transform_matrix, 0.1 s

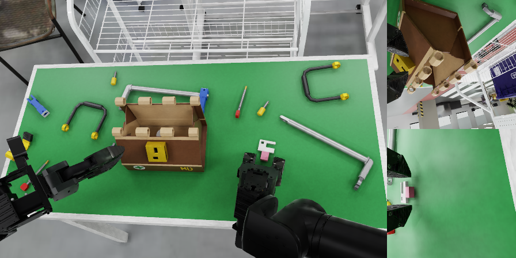R 459 -204 66, 66 -11 -75, 16 99 0, 40. L 417 115 184, 62 -68 -38, 4 -47 88, 27. Camera 157 -198 915, 40 19 -90, 10 -98 -16
right matrix: -0.736 0.161 0.658 0.459 0.121 0.987 -0.107 -0.204 -0.666 0.001 -0.746 0.066; gripper: 0.040
left matrix: 0.784 0.035 0.620 0.417 0.562 -0.465 -0.684 0.115 0.264 0.885 -0.384 0.184; gripper: 0.027

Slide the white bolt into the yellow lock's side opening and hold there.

right gripper: 0.000
left matrix: 0.803 0.035 0.595 0.405 0.491 -0.605 -0.626 0.124 0.338 0.795 -0.504 0.178
